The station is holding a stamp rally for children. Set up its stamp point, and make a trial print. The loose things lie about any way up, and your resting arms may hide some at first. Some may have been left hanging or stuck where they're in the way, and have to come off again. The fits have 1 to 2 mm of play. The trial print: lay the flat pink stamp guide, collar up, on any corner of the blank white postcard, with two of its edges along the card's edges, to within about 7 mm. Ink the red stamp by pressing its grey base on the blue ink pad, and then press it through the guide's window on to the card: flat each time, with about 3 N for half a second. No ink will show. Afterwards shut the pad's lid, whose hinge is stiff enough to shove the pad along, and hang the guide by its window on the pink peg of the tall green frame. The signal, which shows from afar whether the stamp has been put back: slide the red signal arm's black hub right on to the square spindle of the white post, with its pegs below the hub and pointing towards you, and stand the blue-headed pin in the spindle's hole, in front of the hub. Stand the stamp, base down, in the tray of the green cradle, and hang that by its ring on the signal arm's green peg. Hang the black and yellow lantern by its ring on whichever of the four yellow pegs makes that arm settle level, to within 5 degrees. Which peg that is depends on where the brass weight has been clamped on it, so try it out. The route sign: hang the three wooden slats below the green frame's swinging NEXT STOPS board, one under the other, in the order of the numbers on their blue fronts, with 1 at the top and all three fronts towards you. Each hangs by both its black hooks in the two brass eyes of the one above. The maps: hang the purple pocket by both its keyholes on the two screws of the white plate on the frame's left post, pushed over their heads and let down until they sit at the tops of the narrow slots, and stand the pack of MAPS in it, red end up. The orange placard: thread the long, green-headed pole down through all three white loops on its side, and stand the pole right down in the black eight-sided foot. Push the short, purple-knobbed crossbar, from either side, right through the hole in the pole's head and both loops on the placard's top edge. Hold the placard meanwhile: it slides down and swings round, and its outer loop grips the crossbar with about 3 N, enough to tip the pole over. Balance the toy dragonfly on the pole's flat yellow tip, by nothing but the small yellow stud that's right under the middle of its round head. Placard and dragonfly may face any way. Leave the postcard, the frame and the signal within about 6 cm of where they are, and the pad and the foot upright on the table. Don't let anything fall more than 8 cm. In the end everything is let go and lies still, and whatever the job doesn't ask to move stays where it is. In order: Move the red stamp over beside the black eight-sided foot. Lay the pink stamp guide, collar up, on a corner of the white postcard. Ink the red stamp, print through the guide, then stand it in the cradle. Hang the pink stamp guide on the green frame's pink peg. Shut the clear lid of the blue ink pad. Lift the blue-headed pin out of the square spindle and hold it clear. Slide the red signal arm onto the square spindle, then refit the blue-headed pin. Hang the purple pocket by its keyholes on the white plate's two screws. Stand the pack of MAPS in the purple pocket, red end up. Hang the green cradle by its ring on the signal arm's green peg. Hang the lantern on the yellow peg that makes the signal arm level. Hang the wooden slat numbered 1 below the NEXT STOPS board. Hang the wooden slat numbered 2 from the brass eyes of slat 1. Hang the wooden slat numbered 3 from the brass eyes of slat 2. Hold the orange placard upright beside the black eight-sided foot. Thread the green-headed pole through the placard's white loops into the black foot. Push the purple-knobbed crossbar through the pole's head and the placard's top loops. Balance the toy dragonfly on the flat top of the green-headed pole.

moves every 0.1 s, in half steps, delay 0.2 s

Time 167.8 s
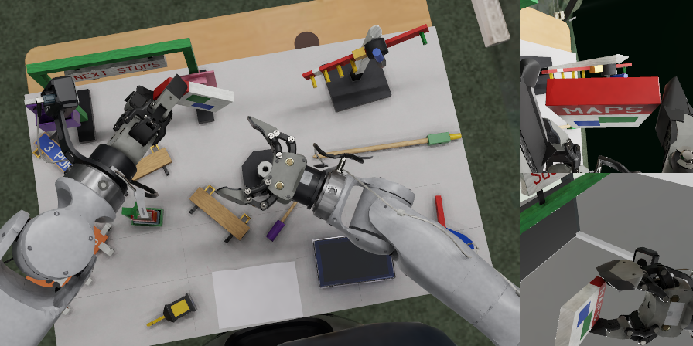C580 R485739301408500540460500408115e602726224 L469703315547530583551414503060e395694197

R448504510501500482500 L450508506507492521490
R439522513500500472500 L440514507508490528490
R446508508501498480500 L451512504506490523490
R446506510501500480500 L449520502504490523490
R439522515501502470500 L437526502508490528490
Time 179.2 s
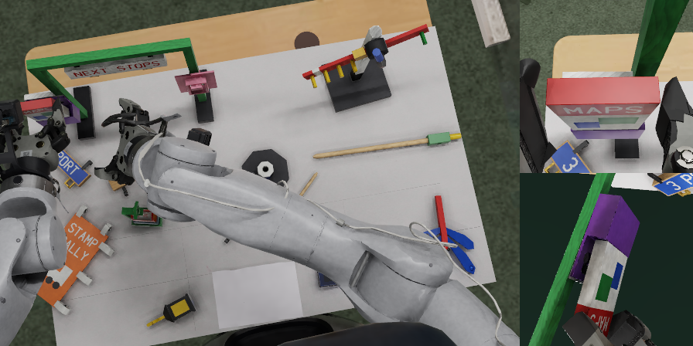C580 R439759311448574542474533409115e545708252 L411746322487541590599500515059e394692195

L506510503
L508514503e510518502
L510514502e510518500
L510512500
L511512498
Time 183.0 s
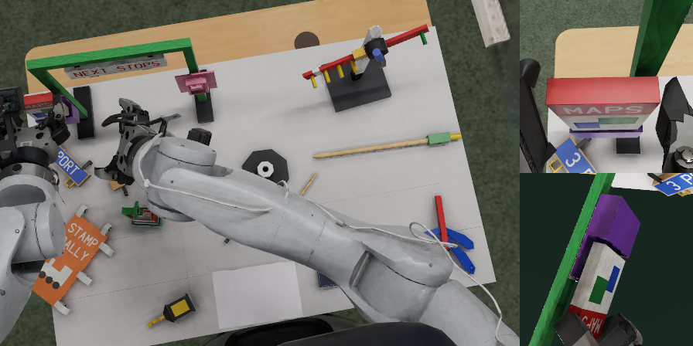C580 R439759311448574542474533409115e545708252 L412745324486547587599502515059e394692196

L498506471533502495490
L500508472533502495490
L501518482517500495490
L507530493
L510516502
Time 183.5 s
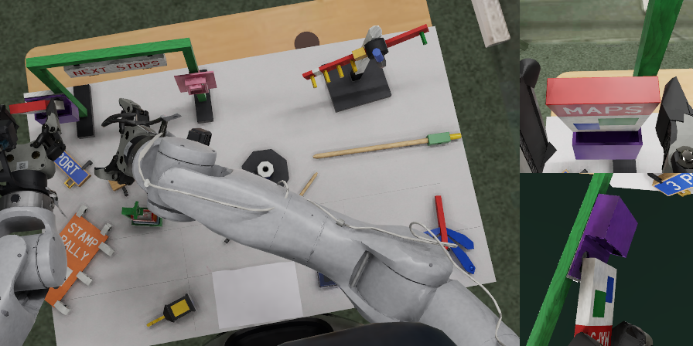C580 R439759311448574542474533409115e545708252 L410742320488522597599496513059e395695190

L510512502
L512510500
L510510500
L509508495
L505508493
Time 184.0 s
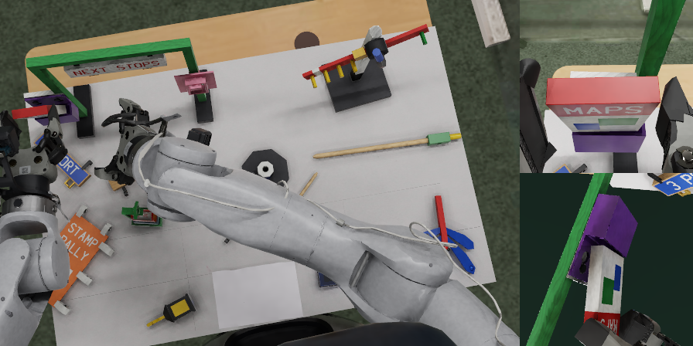C580 R439759311448574542474533409115e545708252 L410745320488522597599495513059e396697190

L506508499492502499490
L505506507484500501490
L504506511480500501490
L506506511480500501490
L506506511482500501490
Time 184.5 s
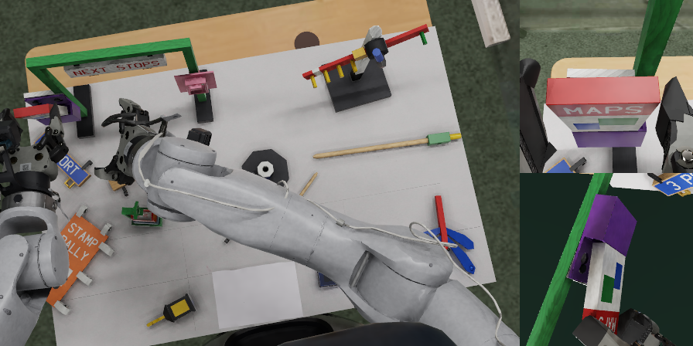C580 R439759311448574542474533409115e545708252 L410745320488528595599496513059e396696191

L506506511482500501490
L505506505488500500490
L505506505488502500490
L505508509484500501490
L505506507488500502490
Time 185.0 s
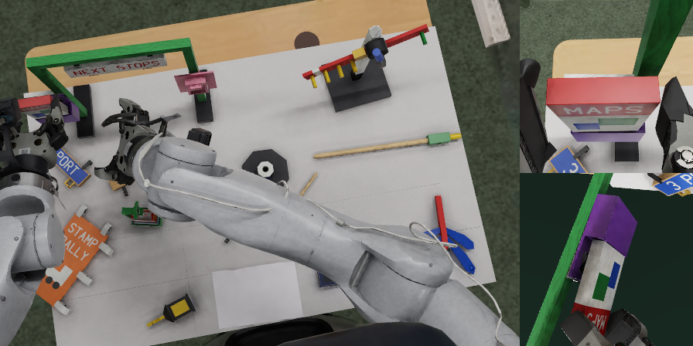C580 R439759311448574542474533409115e545708252 L411746323487541590599499514059e395694195

L508510503
L510514502
L510514502
L512512500e508514499
L512512498e509514497
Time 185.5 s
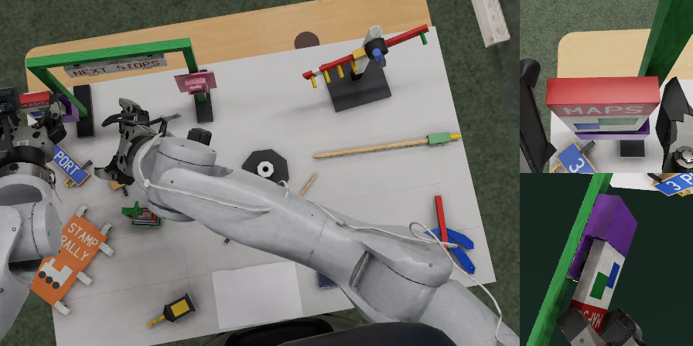C580 R439759311448574542474533409115e545708252 L410746325486546588599502515059e395693197

L512512498
L512512498
L512512498
L511512498
L505510497
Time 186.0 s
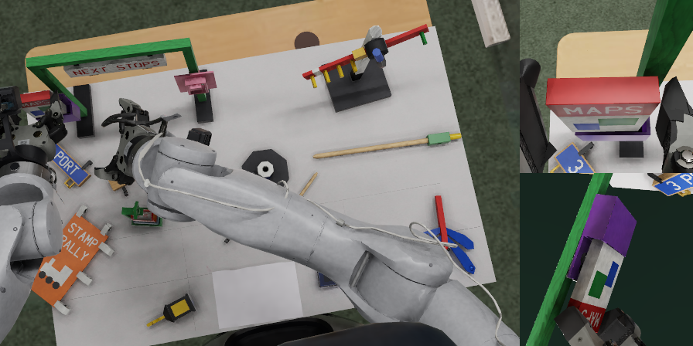C580 R439759311448574542474533409115e545708252 L410746325486546588599502514059e395694197

L503510496
L503510496
L503510496
L503510496
L503510496
L503510496
L503510496
L503510496
L503510496
L500500498
L500490500500500500490
L500486500
L496482501
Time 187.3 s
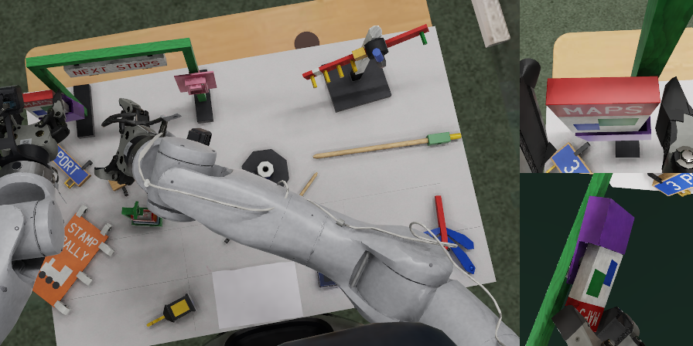C580 R439759311448574542474533409115e545708252 L411746325487546588599501514059e396694197

L492484501
L491488503
L489488502
L489490502
L489490502
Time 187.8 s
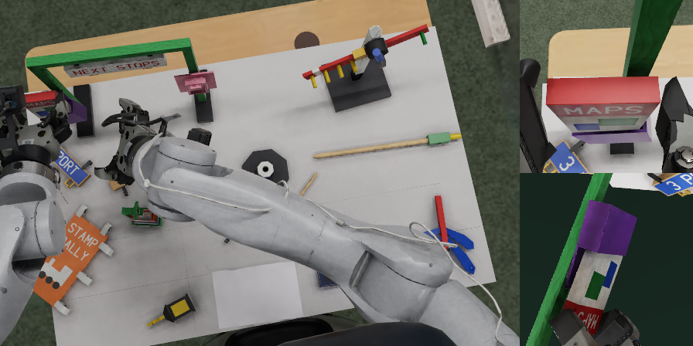C580 R439759311448574542474533409115e545708252 L412746325488547587599500514059e395694197

L491490503
L494492501
L496494501
L498496502
hold
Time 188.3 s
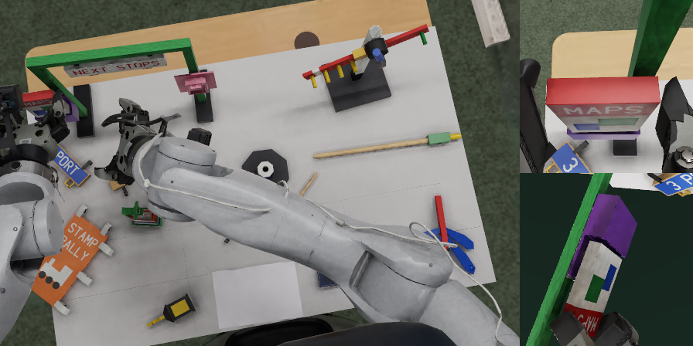C580 R439759311448574542474533409115e545708252 L412745325487547587599501514059e395694197

hold
hold
L498496489515502494490
L495492479530504487490
L493502468531504485490
L491506468531504485490
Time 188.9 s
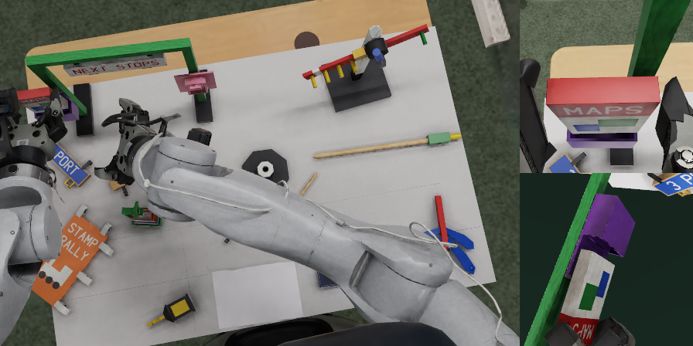C580 R439759311448574542474533409115e545708252 L411742325490538592599497513059e395694195

L493514479518502491490
L498526489
L508516499
L512514502
L510512500
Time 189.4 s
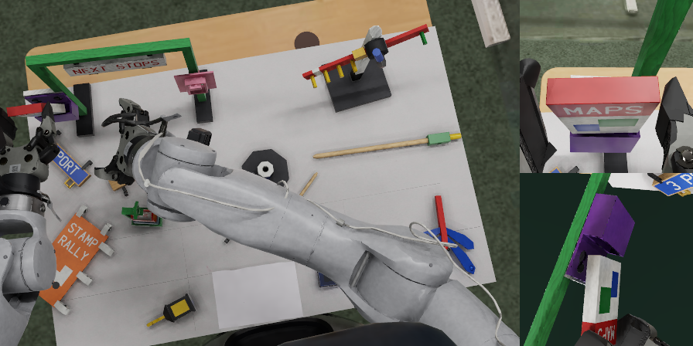C580 R439759311448574542474533409115e545708252 L409743320493523597599488509059e396696188

L510510500
L507508497
L505506495
L506506501492502499490
L507504507484502501490
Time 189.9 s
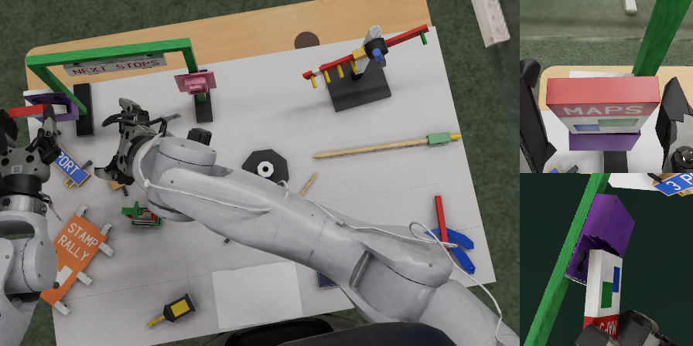C580 R439759311448574542474533409115e545708252 L409744320494522597599488509059e396697188

L504502511481500503490
L504502513482500501490
L504502513482502501490
L504504513482502501490
L503502507490502500490
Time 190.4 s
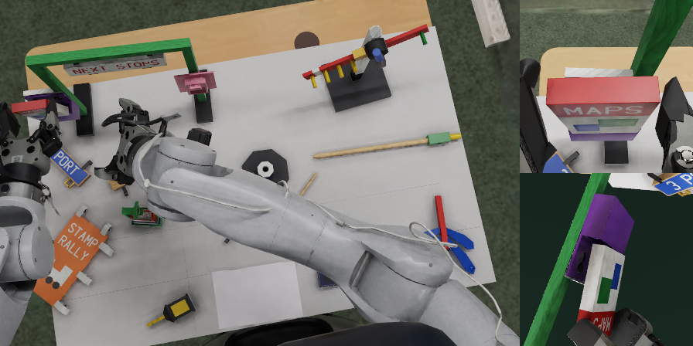C580 R439759311448574542474533409115e545708252 L410745322494536593599490510059e395695191

L505502507489502502490
L505506509484500501490
L503504507488500500490
L507506505
L510512504
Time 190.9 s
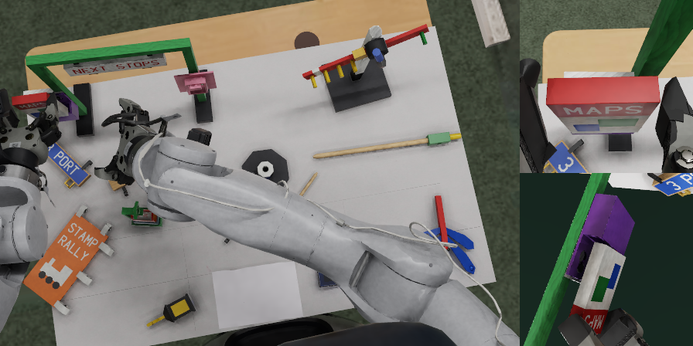C580 R439759311448574542474533409115e545708252 L410745324494546588599493511059e394693194

L512510502
L512510500
L512510500
L512510500
L512508500
L512508498
L509508497
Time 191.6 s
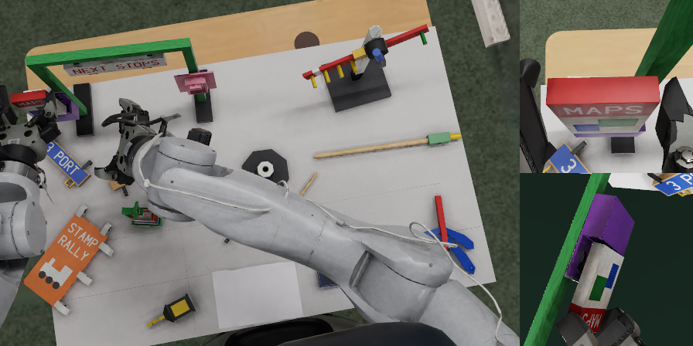C580 R439759311448574542474533409115e545708252 L409745325493547588599494511059e394693195

L508508499e507510497
L506506499
L505506497
L505506497
L503506496
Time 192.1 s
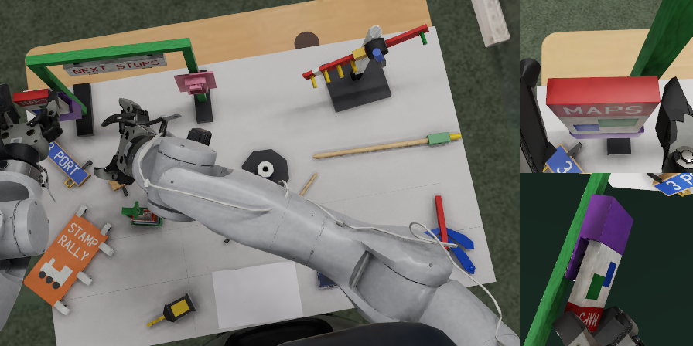C580 R439759311448574542474533409115e545708252 L410746326494547588599493511059e395694195

L503506496
L503506496
L503506496
L503506496
L503506496
L503506496
L502498498
L500488500500500500490
L498488502
L494490501
L492490501
L492490501
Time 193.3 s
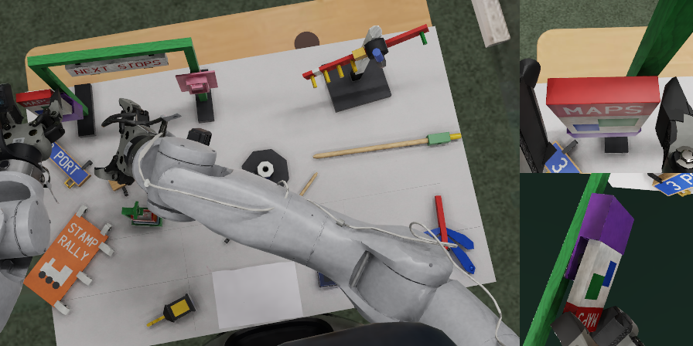C580 R439759311448574542474533409115e545708252 L411746325494548588599493511059e395694195

L491490503
L491490503
L492492501
L494494501
L496496501
hold
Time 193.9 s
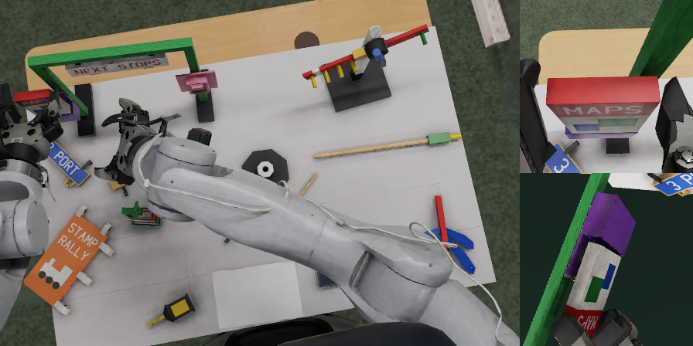C580 R439759311448574542474533409115e545708252 L411745325494548588599493511059e395694195

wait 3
L501500496508498499490
L503500492516498501490
L504506486518498501490
L506506489518498499490
L508508487519498497490
L510512485519498497490
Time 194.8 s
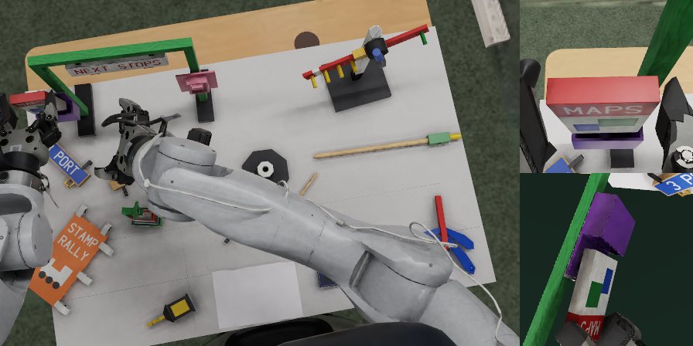C580 R439759311448574542474533409115e545708252 L409743324492536593599493511059e395695192

L508512487517498497490
L507514493509500497490
L508514499
L506508499
L507506497
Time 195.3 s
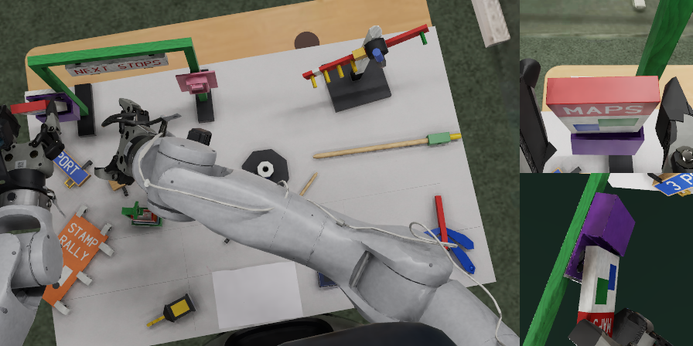C580 R439759311448574542474533409115e545708252 L409745321491524597599491511059e397698189

L505504497
L503504496
L503504496
L502504498
L502504498
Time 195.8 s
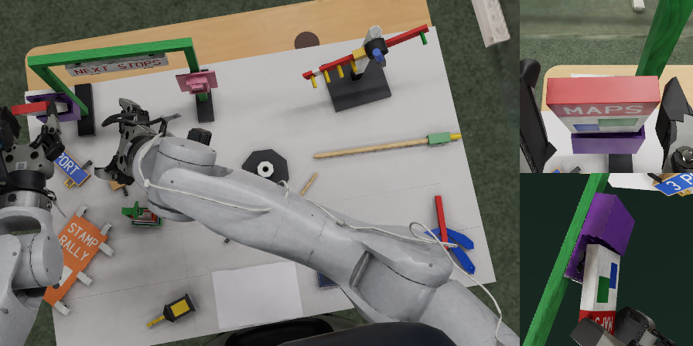C580 R439759311448574542474533409115e545708252 L410745321491524597599491511059e398699189

L502504498
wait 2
L500498498503500494490
L498492498508500487490
L498492498512498490490
L500496498513496492490
L509504495513498492490
L509508493515496494490
